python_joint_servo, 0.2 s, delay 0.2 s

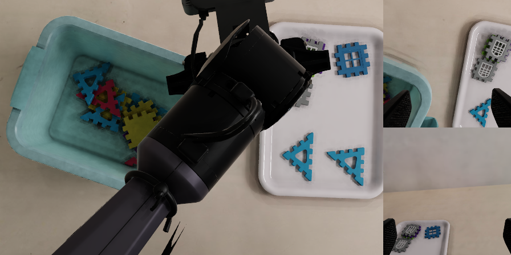R joints -3 -1 0 5 12 2, 188 -281 225, 99 11 -12, 9 -99 -12, 100. L joints -42 116 -104 1 68 -50, 363 7 165, 19 -13 -97, 17 -97 17, 75. Camera 264 103 729, 5 -6 -100, 3 -100 7
right.servo_j([-0.055, -0.016, 0.001, 0.090, 0.205, 0.026])
right.gripper.move(0.100)
left.servo_j([-0.730, 2.031, -1.808, 0.018, 1.179, -0.873])
left.gripper.move(0.075)

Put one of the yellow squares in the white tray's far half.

left.servo_j([-0.678, 1.899, -1.568, 0.054, 1.161, -0.995])
left.gripper.move(0.076)
